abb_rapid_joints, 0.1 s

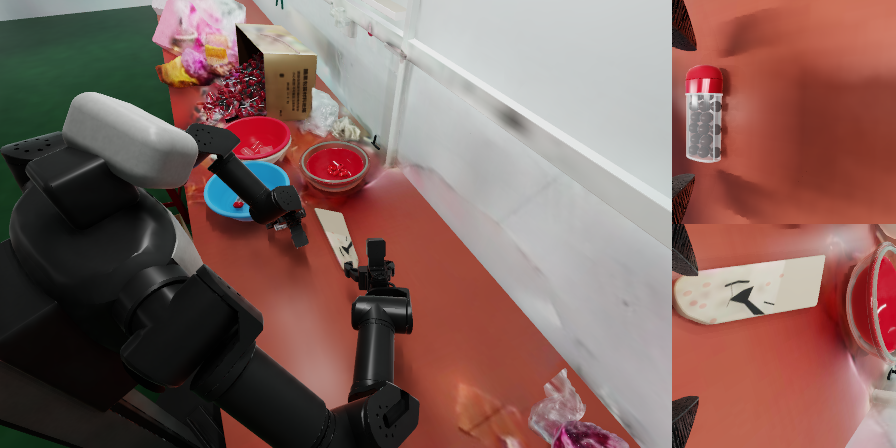R joints -21 -49 40 -99 -42 23 12, 530 -156 101, 61 56 -56, 68 -73 0, 91. L joints -83 11 -134 -75 8 55 -53, 519 225 23, 22 49 -85, -91 41 0, 91. Camera -18 -500 966, 51 44 -73, 65 -76 0
T_ROB_R: MoveAbsJ [-20.9,-49.3,39.9,-98.6,-42.0,23.3,12.4], vmax, fine, tool0;
T_ROB_R: g_MoveTo 91.4;
T_ROB_L: MoveAbsJ [-83.4,10.5,-134.5,-75.0,7.6,54.5,-52.7], vmax, fine, tool0;
T_ROB_L: g_MoveTo 91.5;

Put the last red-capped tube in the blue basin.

T_ROB_R: g_MoveTo 92.2;
T_ROB_L: MoveAbsJ [-81.5,10.5,-134.4,-71.6,7.5,52.6,-51.7], vmax, fine, tool0;
T_ROB_L: g_MoveTo 91.8;
